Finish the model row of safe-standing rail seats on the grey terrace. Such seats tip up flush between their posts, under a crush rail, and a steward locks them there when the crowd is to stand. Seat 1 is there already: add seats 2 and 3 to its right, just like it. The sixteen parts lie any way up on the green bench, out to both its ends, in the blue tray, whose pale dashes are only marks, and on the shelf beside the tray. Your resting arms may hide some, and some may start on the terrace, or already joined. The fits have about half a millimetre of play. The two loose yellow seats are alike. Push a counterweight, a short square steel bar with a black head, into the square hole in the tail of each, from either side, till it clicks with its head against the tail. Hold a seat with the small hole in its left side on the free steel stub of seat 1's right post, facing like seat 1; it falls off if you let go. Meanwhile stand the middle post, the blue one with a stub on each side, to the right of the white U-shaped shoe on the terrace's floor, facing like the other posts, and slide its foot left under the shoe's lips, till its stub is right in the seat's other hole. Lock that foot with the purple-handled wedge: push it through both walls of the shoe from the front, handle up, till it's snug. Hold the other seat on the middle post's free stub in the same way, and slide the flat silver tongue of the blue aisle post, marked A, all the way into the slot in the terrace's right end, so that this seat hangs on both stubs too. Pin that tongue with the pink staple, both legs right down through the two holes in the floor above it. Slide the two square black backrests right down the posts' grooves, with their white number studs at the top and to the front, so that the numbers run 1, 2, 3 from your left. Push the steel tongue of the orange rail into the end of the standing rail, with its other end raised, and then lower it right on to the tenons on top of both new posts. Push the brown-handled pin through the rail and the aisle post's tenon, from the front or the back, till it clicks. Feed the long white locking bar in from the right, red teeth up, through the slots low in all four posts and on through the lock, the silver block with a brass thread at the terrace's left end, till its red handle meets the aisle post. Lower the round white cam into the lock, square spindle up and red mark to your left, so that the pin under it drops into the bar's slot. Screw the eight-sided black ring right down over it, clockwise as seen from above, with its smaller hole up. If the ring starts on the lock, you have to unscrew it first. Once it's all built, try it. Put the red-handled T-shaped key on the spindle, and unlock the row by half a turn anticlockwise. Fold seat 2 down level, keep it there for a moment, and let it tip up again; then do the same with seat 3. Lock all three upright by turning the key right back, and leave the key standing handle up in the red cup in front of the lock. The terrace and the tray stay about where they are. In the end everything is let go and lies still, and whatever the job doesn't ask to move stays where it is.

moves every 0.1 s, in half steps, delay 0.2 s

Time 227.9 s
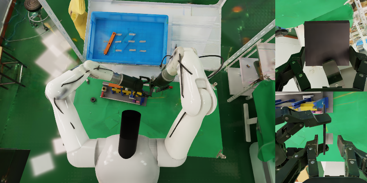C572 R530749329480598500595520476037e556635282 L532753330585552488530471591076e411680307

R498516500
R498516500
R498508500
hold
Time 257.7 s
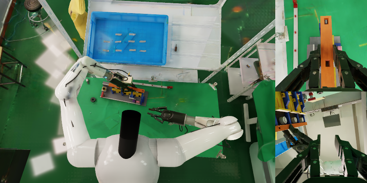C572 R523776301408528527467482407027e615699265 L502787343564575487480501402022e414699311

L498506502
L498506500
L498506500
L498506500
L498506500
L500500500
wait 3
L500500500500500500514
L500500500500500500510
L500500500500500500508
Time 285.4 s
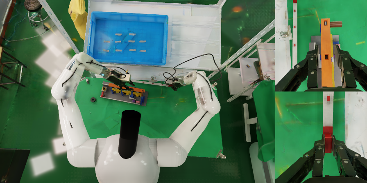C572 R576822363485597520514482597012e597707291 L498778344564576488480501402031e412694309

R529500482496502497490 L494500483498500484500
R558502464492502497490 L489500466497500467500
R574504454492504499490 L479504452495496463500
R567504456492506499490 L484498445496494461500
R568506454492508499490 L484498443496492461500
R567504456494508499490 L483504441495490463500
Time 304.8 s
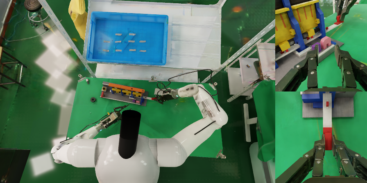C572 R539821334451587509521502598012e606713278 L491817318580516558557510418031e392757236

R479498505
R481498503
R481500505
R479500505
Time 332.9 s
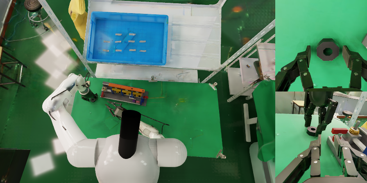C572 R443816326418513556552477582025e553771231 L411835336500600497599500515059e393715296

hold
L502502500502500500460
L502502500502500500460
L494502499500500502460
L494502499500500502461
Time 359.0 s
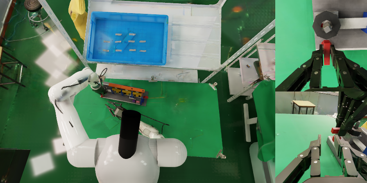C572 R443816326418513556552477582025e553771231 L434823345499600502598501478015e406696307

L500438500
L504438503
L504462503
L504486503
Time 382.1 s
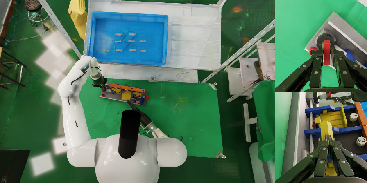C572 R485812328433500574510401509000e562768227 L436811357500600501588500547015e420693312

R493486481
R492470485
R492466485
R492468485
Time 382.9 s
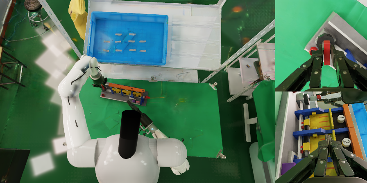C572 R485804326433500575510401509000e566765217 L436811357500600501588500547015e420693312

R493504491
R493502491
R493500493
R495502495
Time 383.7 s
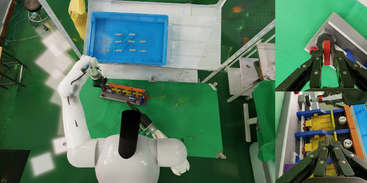C572 R485804325433501574509401509000e568764217 L436811357500600501588500547015e420693312

R525486508
R552472518
R569470523
R543484512
R541484512498502498500
R548476515
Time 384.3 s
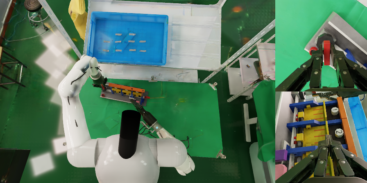C572 R493799328433500574510401509000e574762217 L436811357500600501588500547015e420693312

R556476520498504498500
R542482514
R525490506
R518498513
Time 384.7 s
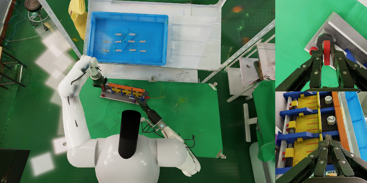C572 R502795331433502575509401510000e580758216 L436811357500600501588500547015e420693312

R517502519
R517498521
R510498512
R509500509
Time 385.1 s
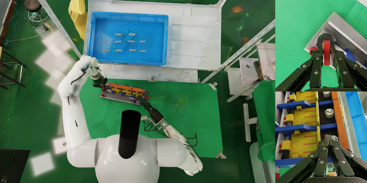C572 R506794333434502575509401511000e583757218 L436811357500600501588500547015e420693312

R510500512
R512500514
R510500514
R510500512
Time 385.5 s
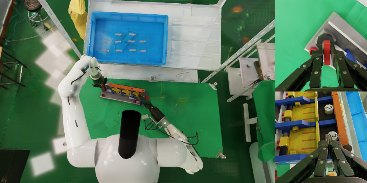C572 R508794336434502575509401510000e584757220 L436811357500600501588500547015e420693312

R507498507
R505500505
hold
hold
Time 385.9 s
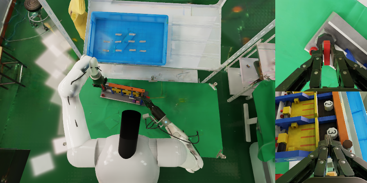C572 R509794337434502575509401510000e584757221 L436811357500600501588500547015e420693312

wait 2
R502502500
R500506500
R498508500
R498508498
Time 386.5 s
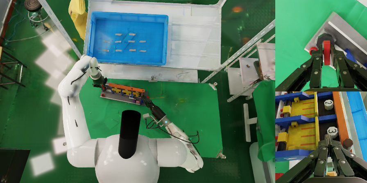C572 R509795337434502575509401511000e584758221 L436811357500600501588500547015e420693312

R498508498
R496508497
R496508499
R496510497
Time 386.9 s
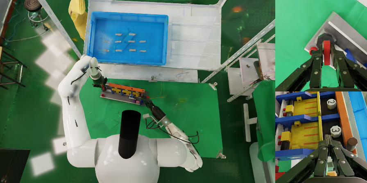C572 R509796337434502575509401511000e583758222 L436811357500600501588500547015e420693312

R496510497
R496512497
R500500500
R500500500500500500500
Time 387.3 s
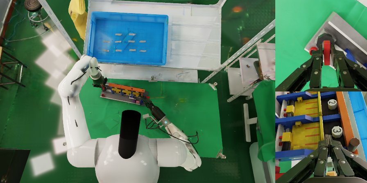C572 R509797337434501575510401510000e582759223 L436811357500600501588500547015e420693312

hold
hold
hold
R500504502
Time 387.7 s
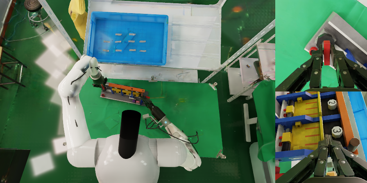C572 R509797337434501575510401510000e582759223 L436811357500600501588500547015e420693312

R500504502
hold
hold
R500510502
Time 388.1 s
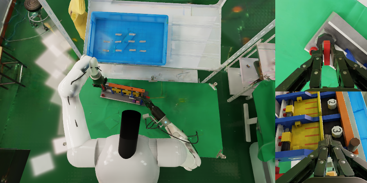C572 R509797337434501575510401510000e582759223 L436811357500600501588500547015e420693312

R500510500
R498512490
R497514479
R496518473
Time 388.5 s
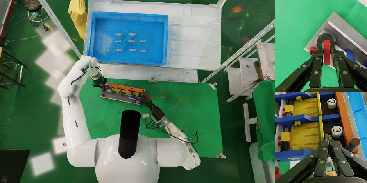C572 R509797338434500575510401509000e581760224 L436811357500600501588500547015e420693312

R496522473
R496528473
R496532471
R496536473
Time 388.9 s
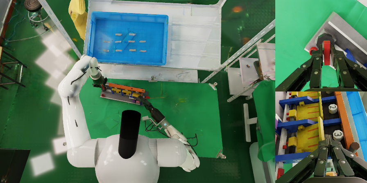C572 R508798332434499575511401508000e580760221 L436811357500600501588500547015e420693312

R498538475
R499540480
R501538482
R505518495
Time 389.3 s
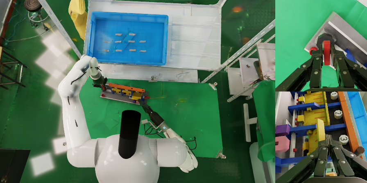C572 R506804326433500574510401509000e577762221 L436811357500600501588500547015e420693312

R504508501
R504512503
R502514502
R501510504
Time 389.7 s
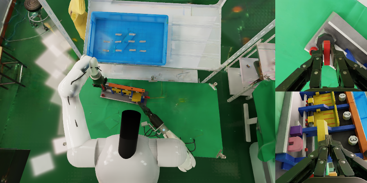C572 R506808325434502575509401510000e575763222 L436811357500600501588500547015e420693312

R503510505
R503508507
R503506507
R503508507
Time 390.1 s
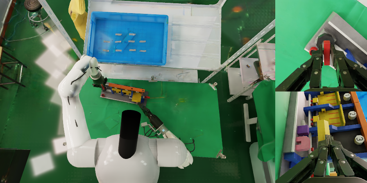C572 R506812324434501575509401510000e572765226 L436811357500600501588500547015e420693312

R503504507
R503502507
R503500505
R506500503
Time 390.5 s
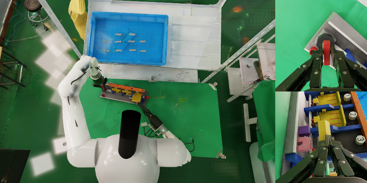C572 R506812324433501575510401509000e571766229 L436811357500600501588500547015e420693312

R508502503
R507502505e502500510
R505500507
R505500507
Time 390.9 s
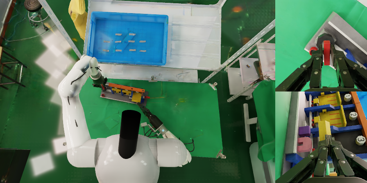C572 R505812324433501575510401510000e571766228 L436811357500600501588500547015e420693312

R507500507
R507502505
R505500505
R505500505
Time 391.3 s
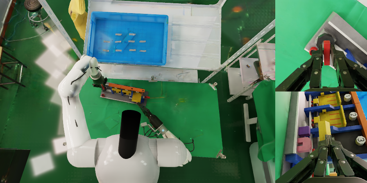C572 R505812324433501575510401510000e571766228 L436811357500600501588500547015e420693312

R506500503
R506500503
R506500503
R504500503
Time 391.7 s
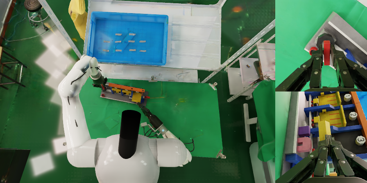C572 R505812324433501575510401510000e571766228 L436811357500600501588500547015e420693312

R504500503
R504500503
R504498503
R504498503
R504498503
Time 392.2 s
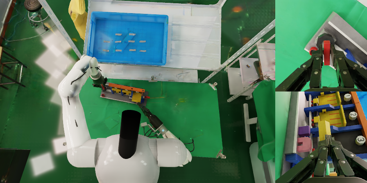C572 R506812324434501575510401510000e571766228 L436811357500600501588500547015e420693312

R504498503
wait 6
R503498496
R501496490
R498494486
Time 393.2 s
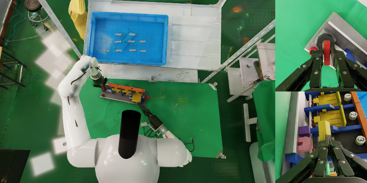C572 R506812324434501575510401510000e572765227 L436811357500600501588500547015e420693312

R493494481
R491478482
R492464487
R494460489
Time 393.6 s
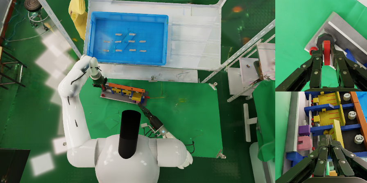C572 R506810322435501576509401510000e573764223 L436811357500600501588500547015e420693312

R494462489
R493476491
R493492491
R493498493
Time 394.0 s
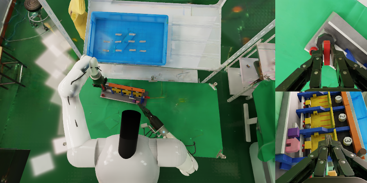C572 R506804321435501576509401510000e578760217 L436811357500600501588500547015e420693312

R493496493
R493496493
R493496493
R493496495
R494498497
R496500497
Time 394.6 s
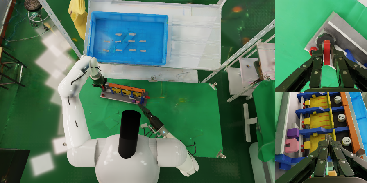C572 R506803321434501575510401510000e578760216 L436811357500600501588500547015e420693312

hold
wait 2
L500500500500544500490
L500504500500586500490
L500508500500596502490
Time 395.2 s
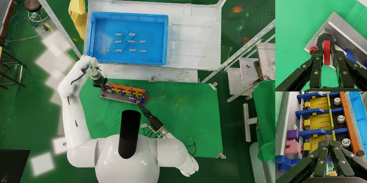C572 R505803321434501575510401510000e578760216 L436811357500600501594500534015e419693312

L498510500500598502490
L498506498500598502490
L496502497500596502490
L494500499500596502490
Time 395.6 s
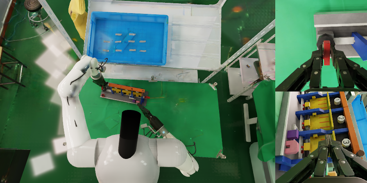C572 R505803321434501575510401510000e578760216 L437811357500600501592500461015e419693312

L494500499500598502490
L494500499500596502490
L492502501500596502490
L491506503500596502490
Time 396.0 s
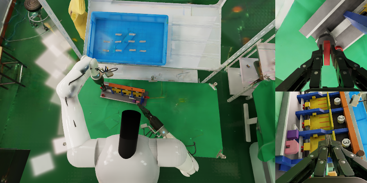C572 R505803321434501575510401510000e578760216 L437811357500600501540501409015e417694312

L491510503502596502490
L491506505502596502490
L489502506502596502490
L491496507502596502490
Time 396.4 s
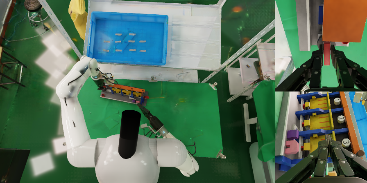C572 R505803321434501575510401510000e578760216 L437811356501600500467500406015e417695311

L491492509502596502490
L493494509502572500490
L493500509502546500490
L494504511502534502490
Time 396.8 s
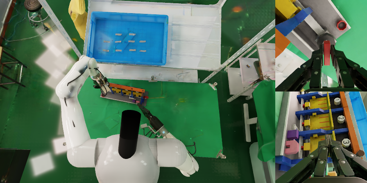C572 R505803321434501575510401510000e578760216 L437811356500600500419500442015e417695311

L494504511504528503490
L494500511504526501490
L494498511502524500490
L494500511502520500490
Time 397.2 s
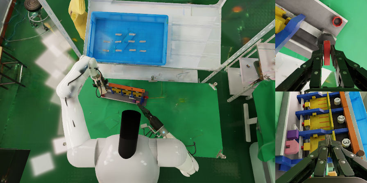C572 R505803321434501575510401510000e578760216 L437811356500600500405500468015e417696312

L496504512504522501490
L496504512504524501490
L496500512504522501490
L496496512502522500490
